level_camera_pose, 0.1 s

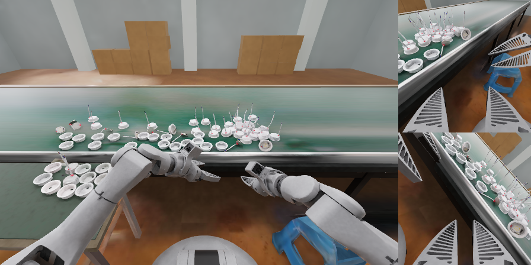R 211 550 504, -19 62 76, 60 -55 59, 32. L 45 537 508, 61 64 46, 61 0 -79, 96. Base. Camera 617, 0 54 84, 100 0 0
R553638376481562576560445559032 L511634377561564546561500421096 B500500500

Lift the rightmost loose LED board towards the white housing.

B504500500
